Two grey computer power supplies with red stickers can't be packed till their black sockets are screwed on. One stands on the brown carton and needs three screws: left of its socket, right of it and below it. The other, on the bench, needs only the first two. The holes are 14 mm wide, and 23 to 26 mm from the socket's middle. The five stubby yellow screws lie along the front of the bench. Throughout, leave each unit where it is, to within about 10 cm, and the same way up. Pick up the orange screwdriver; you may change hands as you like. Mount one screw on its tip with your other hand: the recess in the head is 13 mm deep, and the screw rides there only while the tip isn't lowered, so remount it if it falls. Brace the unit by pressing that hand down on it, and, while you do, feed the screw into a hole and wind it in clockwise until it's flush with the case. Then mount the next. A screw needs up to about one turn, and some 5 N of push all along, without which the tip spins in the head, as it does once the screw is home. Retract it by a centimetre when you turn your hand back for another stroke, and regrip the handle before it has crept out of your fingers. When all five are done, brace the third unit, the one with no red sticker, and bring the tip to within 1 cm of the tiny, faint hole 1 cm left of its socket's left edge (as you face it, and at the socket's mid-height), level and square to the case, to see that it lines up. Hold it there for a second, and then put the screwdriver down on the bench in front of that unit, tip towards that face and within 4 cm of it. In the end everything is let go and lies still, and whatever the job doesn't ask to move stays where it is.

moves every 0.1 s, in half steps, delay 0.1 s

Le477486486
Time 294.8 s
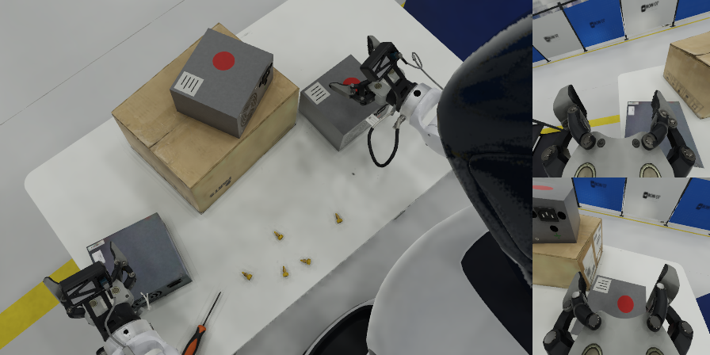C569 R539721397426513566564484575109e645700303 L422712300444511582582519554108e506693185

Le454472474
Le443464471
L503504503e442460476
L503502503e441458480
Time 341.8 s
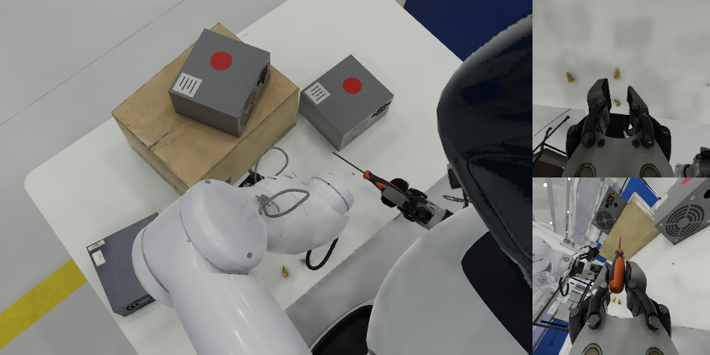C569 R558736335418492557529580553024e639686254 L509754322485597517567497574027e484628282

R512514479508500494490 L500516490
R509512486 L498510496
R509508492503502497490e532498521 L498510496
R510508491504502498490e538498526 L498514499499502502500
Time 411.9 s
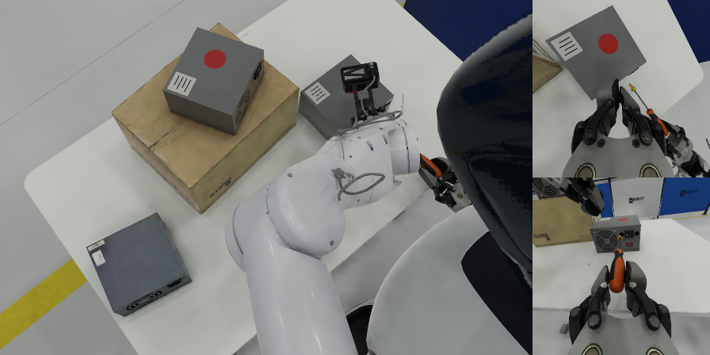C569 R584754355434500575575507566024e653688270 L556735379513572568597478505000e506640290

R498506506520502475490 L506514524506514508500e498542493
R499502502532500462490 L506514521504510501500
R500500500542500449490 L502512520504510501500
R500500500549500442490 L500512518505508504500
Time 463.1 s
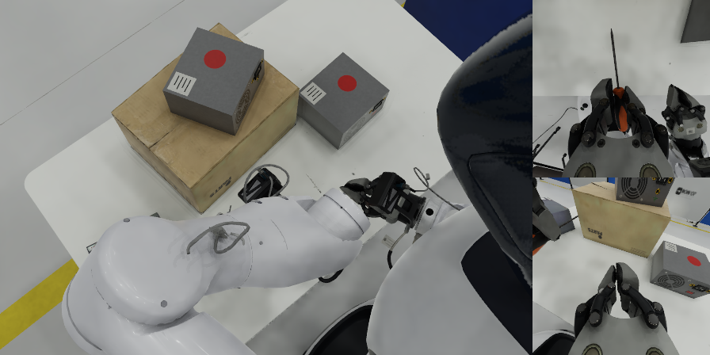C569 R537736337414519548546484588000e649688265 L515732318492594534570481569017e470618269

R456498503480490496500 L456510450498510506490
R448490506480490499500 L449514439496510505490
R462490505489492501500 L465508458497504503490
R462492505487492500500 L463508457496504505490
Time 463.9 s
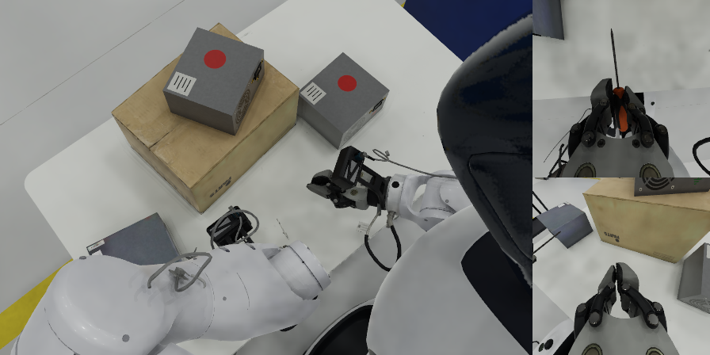C569 R520736337410535528532508594000e638698273 L499736300491594533579487560017e462614258

R447494508478488498500e453530541 L453510448496506505490e481492461
R442494507481486497500e450528547 L454512446495506506490e481494463
R435498500481484495500 L452514445496508505490
R444494498486488498500 L462512452495506503490
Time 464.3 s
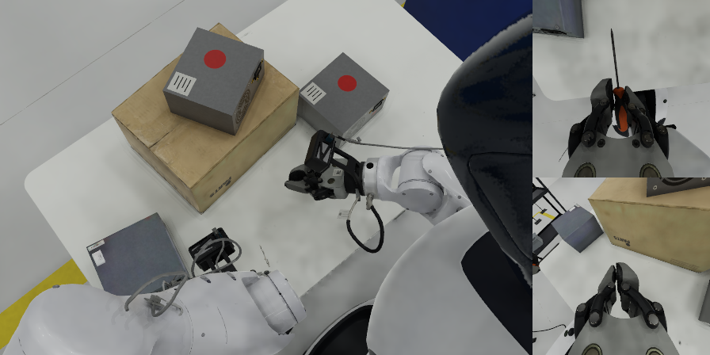C569 R510736337410541513524523594000e628703281 L490739290490594532584491554017e459612252

R443494487496484499500 L464512459496504505490
R438504472501480496500 L463514464499506504490
R433500468504478498500 L461516460496506505490
R436500465507478498500 L464516465496504505490
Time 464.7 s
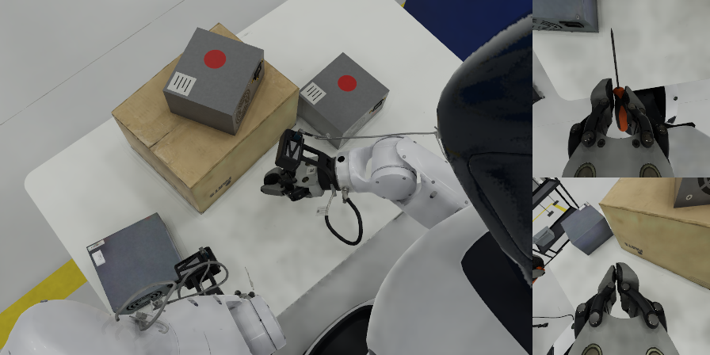C569 R498736333410544501513526596000e618706288 L484742282489595531587494549017e458611248

R436504465509478495500 L465518473497504503490
R434502461511476496500 L466520475497504503490
R455500473508484499500 L475514480
R455502473507484498500 L480514483497502503490
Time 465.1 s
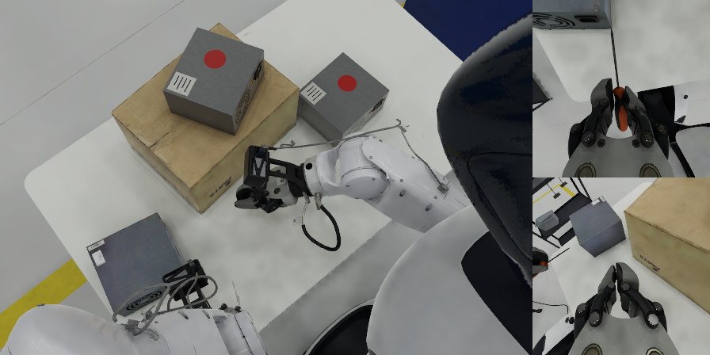C569 R486736327412546490500519598000e609707295 L478745277488595530589496546017e457611248

R444506464508480496500 L479516485499504502490
R435502459511476496500 L475518480497504503490
R455500473507484498500e465494533 L482512485
R456500474507484498500 L485510487499502502490e494508492
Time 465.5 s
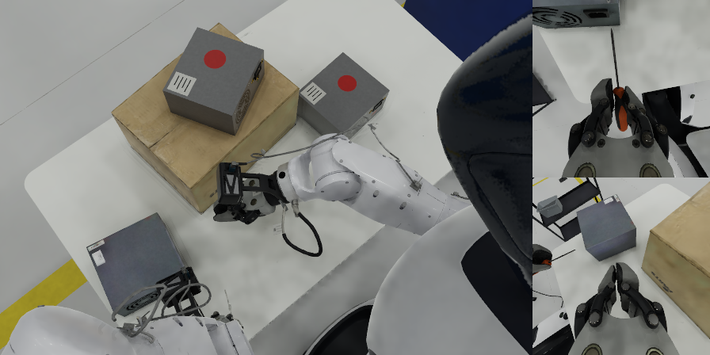C569 R476737320415549482487514598000e600706300 L474748275488595529590498544017e457613248

R447506467510480498500 L483512489499504502490e494508492
R435504462513476497500 L480516483
R455500473507484498500 L486512488499502502490
R455500476507484498500 L485510487
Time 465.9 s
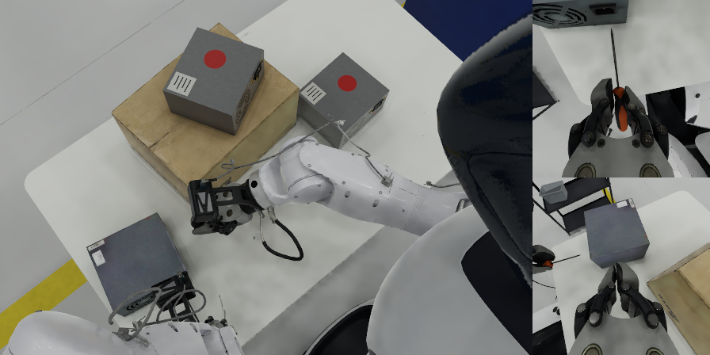C569 R466738314419552474474508596000e591703306 L471750273488595529591499542017e456614247

R450506469510482498500 L483512486499502502490
R446502468510482498500 L482512487497502503490
R456502474507484498500e452470536 L486510488
R466506485505488497500e462472536 L488510490499502502490
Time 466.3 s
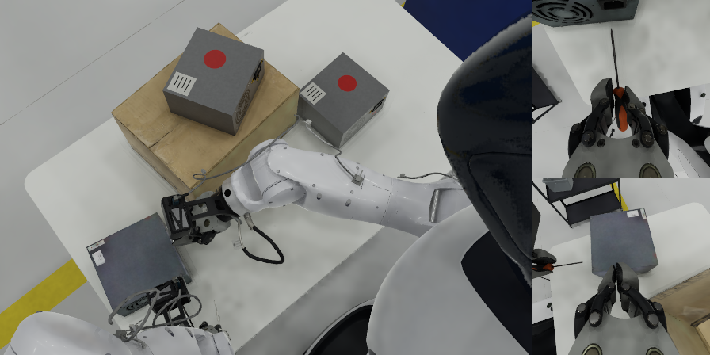C569 R457739308423555468464504593000e581699310 L468752271487595529591500541017e456616247

R475512495507490498500 L489508491
R478512498504492498500 L491506492499502502490
R483510496503494500500 L492506494
R485506496503496500500 L492506494
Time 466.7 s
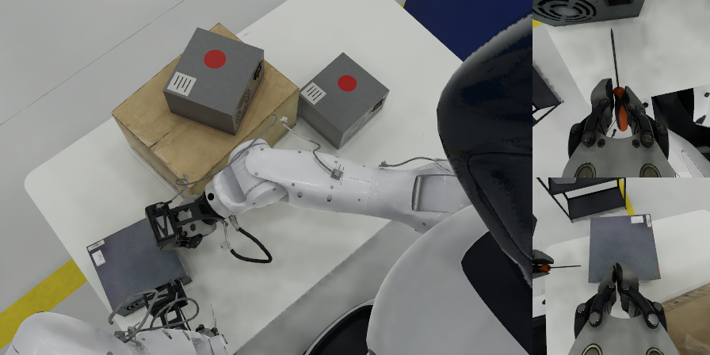C569 R452741307426557465458501591000e574694315 L467754270487595529592501539017e456617247

R490506497 L494504495
R492506501e489486519 L492504494499502502490
R496508505e492488522 L489506491
R501514511 L488508490499502502490
